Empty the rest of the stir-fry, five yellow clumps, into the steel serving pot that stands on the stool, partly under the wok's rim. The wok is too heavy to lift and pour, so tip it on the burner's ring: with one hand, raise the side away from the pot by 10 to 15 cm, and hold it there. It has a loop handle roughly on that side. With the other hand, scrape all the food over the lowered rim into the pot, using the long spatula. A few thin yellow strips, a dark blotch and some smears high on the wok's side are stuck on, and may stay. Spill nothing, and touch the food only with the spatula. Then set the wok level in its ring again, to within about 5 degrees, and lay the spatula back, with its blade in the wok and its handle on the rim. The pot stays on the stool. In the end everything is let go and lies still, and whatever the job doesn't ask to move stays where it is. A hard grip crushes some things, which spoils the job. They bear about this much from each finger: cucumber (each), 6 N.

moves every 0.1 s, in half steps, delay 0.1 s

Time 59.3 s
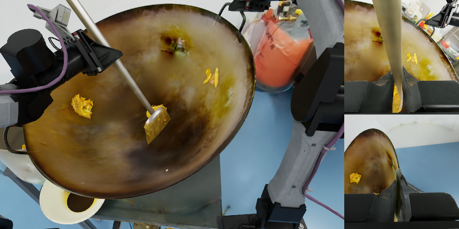C550 R544583420443541571582535546008 L470593379561495579566448446013

R484516494493494505493 L447482528534464558490
R484516494493494505493 L445480528535462559490
R484516494493494505493 L442478528532462559490
R483516495493494505493 L438476530531460561490
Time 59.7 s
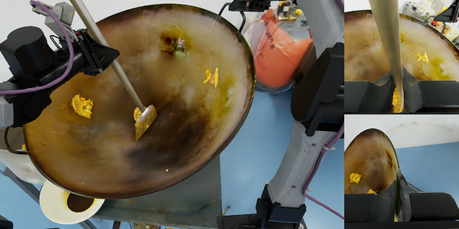C550 R544583420443541571582535546008 L469592379555498584578464448013

R484518494493494505493 L432474533531458561490
R484516494493494505493 L432472530531460561490
R484518494493494505493 L433468526531462561490
R484516494493494505493 L434464521530464562490
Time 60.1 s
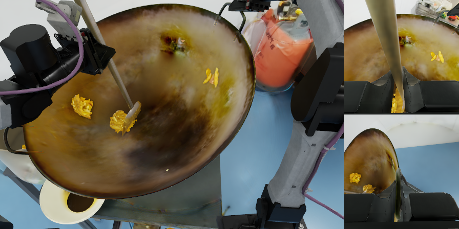C550 R544583420443541571582535546008 L466592381545500589588483456014

R484516494493494505493 L436460520530464562490
R484518494493494505493 L438456517528466561490
R484518494493494505493 L438454514528466561490
R484516494493494505493 L435450514527466563490
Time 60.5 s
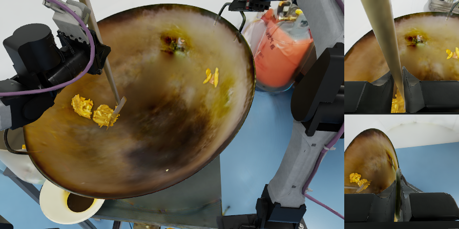C550 R544583420443541571582535546008 L463591381537501593593504463015

R486518495493496505493 L437448513527466563490
R484518494493494505493 L438442511527468563490
R484518494493494505493 L438436508525468561490
R486518495493496505493 L435434508525468561490
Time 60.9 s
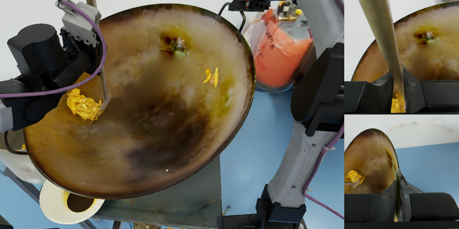C550 R543583420443540571582535546008 L462590381531501595592524470015

R486518495492496503493 L437432507525466561490
R486520495490496505493 L441432505524470557490
R486518495492496503493 L445430504522472556490
R486518495492496503493 L442426507519472547490
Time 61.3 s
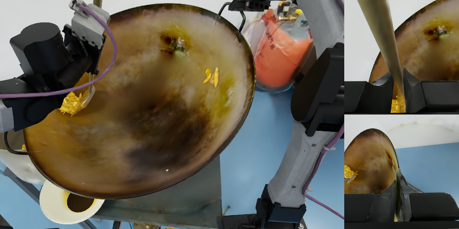C550 R543583420443540571582535546008 L459589381524500597588542478015

R486518495492496503493 L441424508517472540490
R486518495493496505493 L427410520514470523490
R486518495493496505493 L418400528509470508490
R486520495490496505493 L401388542507466493490
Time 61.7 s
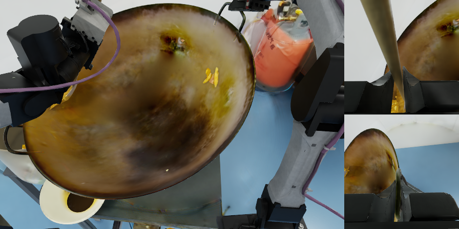C550 R543582420443540571582535546008 L454584383515500599584553487015

R486520495490496505493 L393386551505464483490
R487520496492496503493 L400398550503466479490
R487520496492496503493 L410410542502468477490
R486520495490496505493 L407412539500468476490
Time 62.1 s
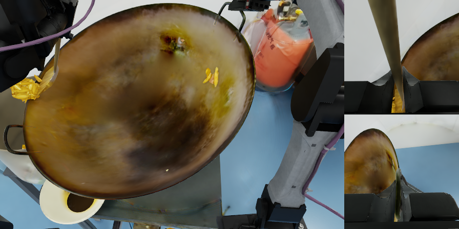C550 R543582420443540571582535546008 L440571391499502600590543500013

R486520495490496505493 L400408541500466473489
R487520496492496503493 L411390538503472467489
R487520496492496503493 L426376533507476466489
R487520496490496505493 L456400519510486474490
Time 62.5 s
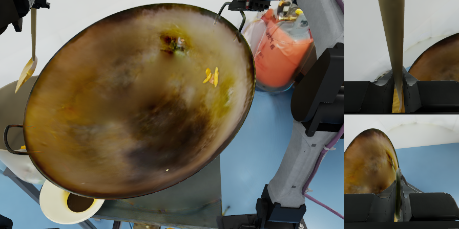C550 R543582420443540571582535546008 L425561399481510598593534515012

R487520496490496505493 L478434507512494484490
R486520495490496505493 L493470499507500493490
R486520495492496503493 L494484500
R487520496492496503493 L493484499
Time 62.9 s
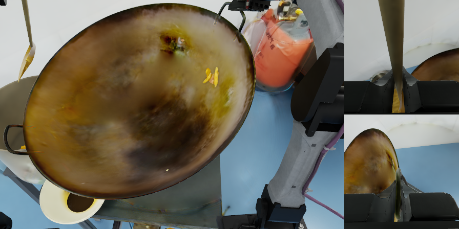C550 R543582420443540571582535546008 L421552401477508597595525521012

R487520496490496505493 L493484499
R487520496490496505493 L496482499
R487520496492496503493 L499484499
R486520495492496503493 L501490499
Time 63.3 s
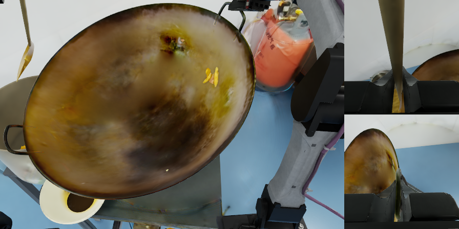C550 R543582420443540571582535546008 L420551401476507597594525522012

R487520496490496505493
R487520496490496505493
R487520496490496505493
R487520496492496503493
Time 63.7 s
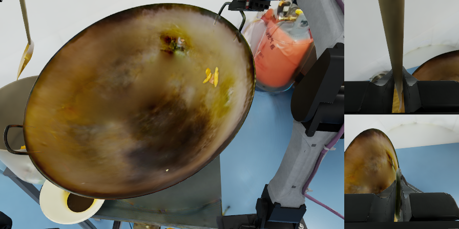C550 R543582420443540571582535546008 L421550401477507597595524521012

R487520496492496503493
R487530496489494506493 L521502500500502503490
R486540498485492508493 L541506502500504506490
R489550500483492509493 L562514503499508510490
R492558500484492512493 L581520504498510514490
R496568504481490515493 L582528502495510517490
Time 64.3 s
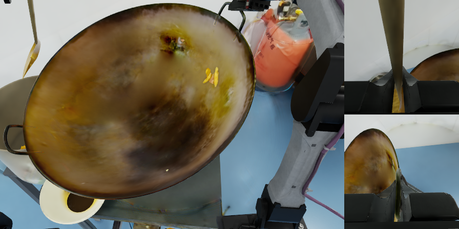C550 R543582420442540571581535547008 L427550401481506598595526517012

R502582504478492515493 L579538502494510519490
R510596507474492517493 L577546502494510521490
R517608508471494517493 L576552500494510521490
R520616510470496518493 L578562498491510524490
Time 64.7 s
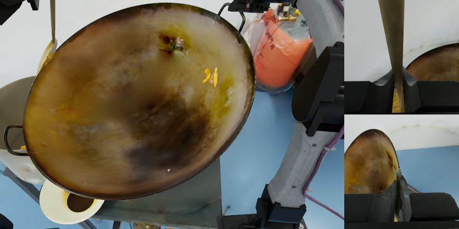C550 R544584421440537571579536549008 L441552401489504599594532509012

R522622512468496520493 L576568497490510526490
R523628513467496521493 L575570495490510526490
R525634515466496523493 L573568494490512526490
R526640516464496524493 L573568491491512527490
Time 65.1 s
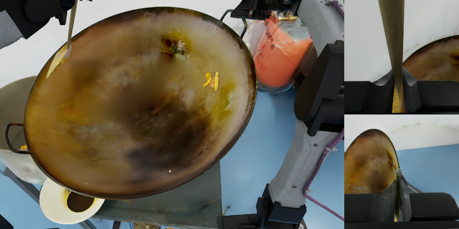C550 R547589422438536570578540548008 L454558400497505600592540500012

R528648517463496523493 L575568490493514526490
R529654516461498524493 L574572487491514527490
R523640510461498521493 L549560491493508523490
R522640509461498521493 L549560488494508521490
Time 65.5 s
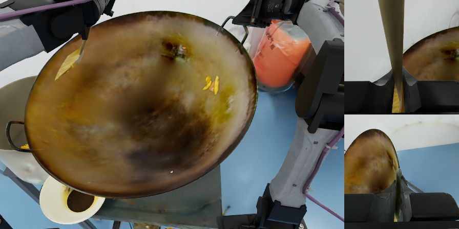C550 R550596424436534569575545548008 L466565398506507600587549491012

R520640508464498521493 L553562486495510523490
R523646507464496521492 L566570482494514524490
R523650507463496523492 L571582479493516529490
R521652506463496523492 L571586479491516530490
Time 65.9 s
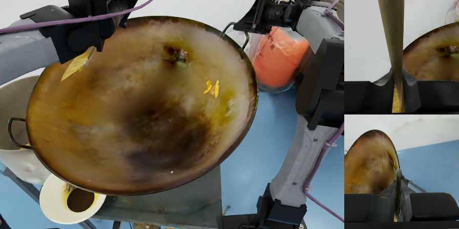C550 R552601425435533568574550546008 L475570396512508599582555485012

R518640501464498519492 L547568484493512523490
R515636498464498519492 L547564481495512523490
R515634495464498519492 L553564478495514523490
R515638495464498519492 L564576472494518527490
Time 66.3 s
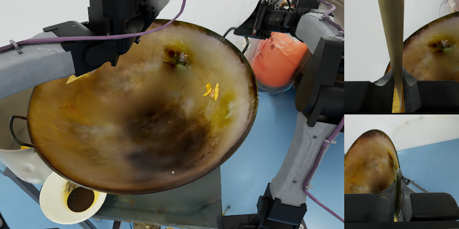C550 R554606426433533567572553546008 L483578394518511598576562479012

R515640495464498519492 L568588470493520529490
R517640494461500516492 L565592470494520530490
R518644492460502514492 L562590468494520530490
R521648492458504513492 L561588466494520530490
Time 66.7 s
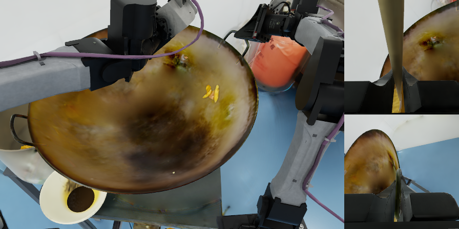C550 R555609427433532567571554545008 L493587390526515595567569471012

R520644493461504513492 L541568473495516523490
R521648492459506512492 L540568471495516523490
R519644491459506512493 L525552479498510517490
R517638491459506512493 L534564474497512519490
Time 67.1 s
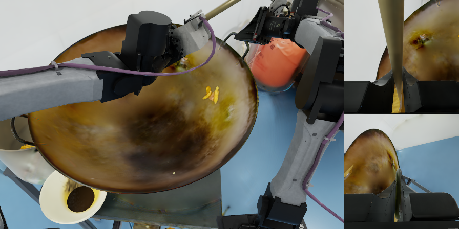C550 R555611427433533567571555544008 L500595386533520592557574464012

R517638491459504512493 L543580468495516523490
R517638491459506512493 L549594461494520527490
R517636491461506510493 L552600458494522530490
R517638491459504512493 L549600458494522530490
